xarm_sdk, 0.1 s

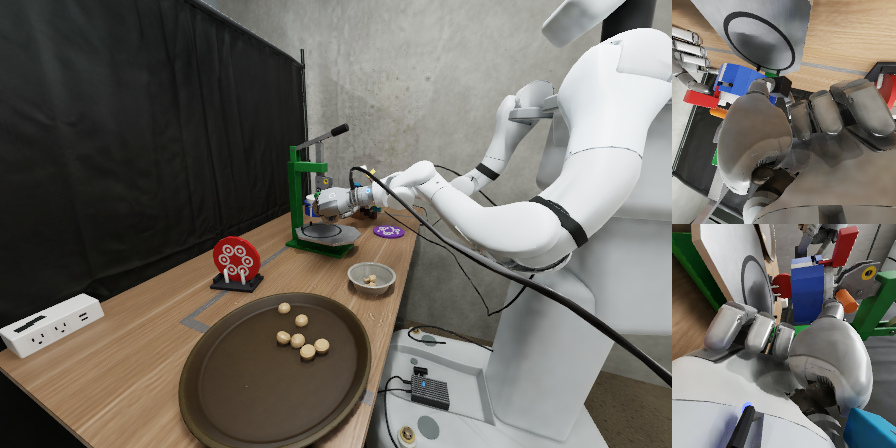R 623 -84 159, 14 95 26, -68 -10 73, 65, tips -29 -119 246, -25 -197 247, -3 -140 142, 17 -141 135, 35 -148 125. L 583 72 165, 39 -48 -78, 79 61 2, 17, tips -57 152 221, -57 179 223, -30 149 127, -9 151 124, 10 157 116. Camera 279 780 407, 33 -88 -34, -94 -35 -1
right.set_servo_cartesian([623.0, -83.6, 159.4, 70.2, 39.2, 158.9])
right.set_gripper_position(581)
right.move_thumb(-28.9, -118.6, 246.3)
right.move_index(-25.1, -197.4, 247.3)
right.move_middle(-3.3, -139.6, 141.7)
right.move_ring(16.8, -141.4, 135.3)
right.move_little(35.0, -147.6, 124.6)
left.set_servo_cartesian([583.3, 71.5, 164.7, 178.3, 38.3, 126.8])
left.set_gripper_position(148)
left.move_thumb(-57.0, 151.6, 220.7)
left.move_index(-57.1, 179.5, 223.0)
left.move_middle(-30.1, 149.3, 127.2)
left.move_ring(-9.0, 150.7, 123.6)
left.move_little(10.4, 156.8, 115.9)

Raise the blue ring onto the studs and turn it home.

right.set_servo_cartesian([623.0, -85.9, 156.1, 70.6, 38.9, 158.9])
right.set_gripper_position(599)
right.move_thumb(-28.9, -118.7, 246.4)
right.move_index(-25.1, -197.3, 247.3)
left.set_servo_cartesian([578.4, 67.3, 164.8, 178.3, 38.4, 129.5])
left.set_gripper_position(0)
left.move_thumb(-57.2, 151.3, 220.9)
left.move_index(-57.3, 180.1, 223.2)
